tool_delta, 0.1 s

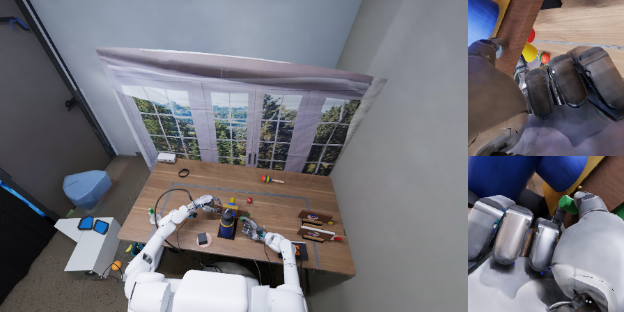R 90 1202 602, -80 -33 50, 33 -94 -7, 14, tips -41 -157 224, -39 -178 224, -17 -148 123, 4 -150 118, 19 -160 112. L -48 1160 650, 75 64 -14, 18 0 98, 9, tips -63 150 220, -64 169 221, -34 144 124, -13 145 122, 3 152 113. Camera 1280, 3 72 69, 100 -4 0

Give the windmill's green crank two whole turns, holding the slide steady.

R498505490501499500486t500500500l500500500 L500500500500500500491t500500500
